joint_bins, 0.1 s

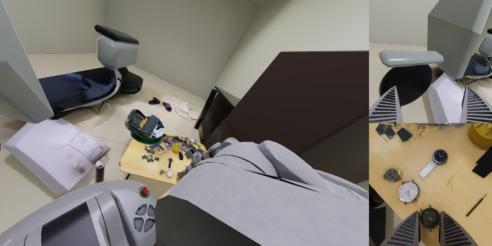R joints -143 -38 64 -138 74 -58 -3, 101 -481 40, 21 0 -98, -5 -100 -1, 36. L joints 122 -17 -12 -166 -19 28 -14, 347 259 234, 94 -3 -34, 9 -94 32, 119. Base. Head -52 45. Camera 38 -29 653, 39 -77 -51, -66 -62 43

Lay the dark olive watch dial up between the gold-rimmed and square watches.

129 127 125 129 126 130 128 70 128 128 128 128 128 128 128 253 128 128 128 128 128
